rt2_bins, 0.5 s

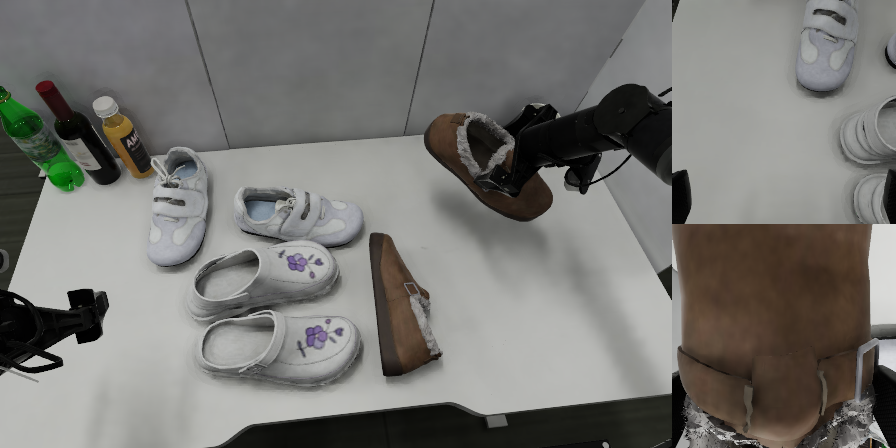R 450 -255 202, 49 31 -81, -78 58 -25, 91. L 227 355 251, 61 7 -79, 12 -99 1, 101. Camera 26 43 712, 53 -5 -84, -9 -100 0

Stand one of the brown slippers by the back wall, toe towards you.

0 147 101 113 161 129 65 130 128 128 128 128 128 128 1
